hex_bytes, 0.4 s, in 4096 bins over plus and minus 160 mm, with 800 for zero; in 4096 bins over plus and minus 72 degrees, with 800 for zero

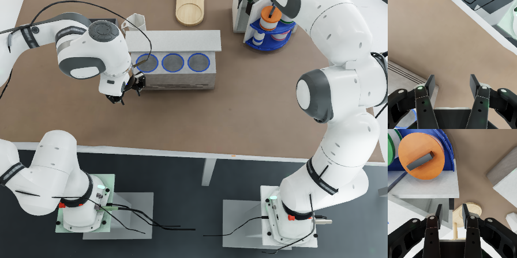R 232 838 867, -17 96 21, -78 0 -63, 36. L -214 922 486, 0 100 0, -84 0 -55, 60. Camera 1094, 1 93 37, 100 -1 0

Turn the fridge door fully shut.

8018057FE80080080096B800800800800800800505
